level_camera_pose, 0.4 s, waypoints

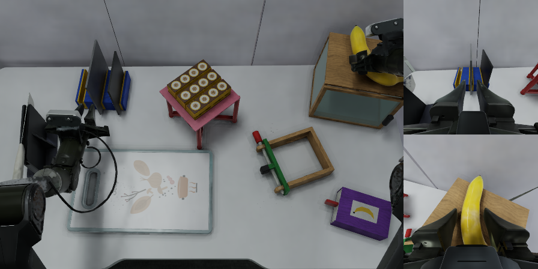R 390 807 571, -18 76 63, 96 -1 29, 53. L -307 875 468, 5 31 95, 100 1 -5, 22. Camera 999, -1 91 41, 100 2 0
R597702393482576563596499529053 L423719367505531595600501495022

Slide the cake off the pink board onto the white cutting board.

R598692387482576562596499529054 L423719367505531595600501495023
